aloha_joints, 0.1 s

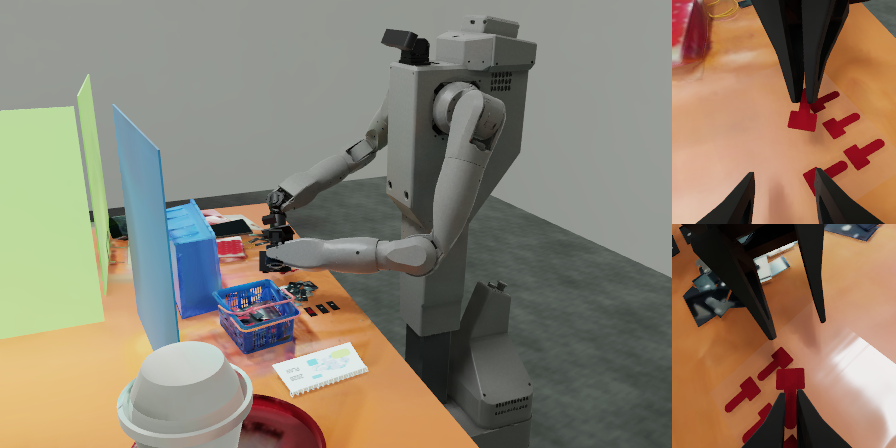R joints -1 -52 26 97 -30 -24 47, 476 -217 54, 20 76 -62, 86 -44 -26, 7. L joints 23 11 -42 -73 -8 4 67, 506 -155 42, -18 -83 -53, -97 24 -4, 37. Camera 954 1706 883, -32 -88 -34, -94 34 0
[0.401, 0.185, -0.737, -1.273, -0.138, 0.074, 1.177, 0.41, -0.026, -0.904, 0.462, 1.687, -0.525, -0.422, 0.829, 0.08]

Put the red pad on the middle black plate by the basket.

[0.417, 0.168, -0.742, -1.256, -0.124, 0.027, 1.197, 0.42, -0.084, -0.906, 0.494, 1.655, -0.496, -0.394, 0.896, 0.04]
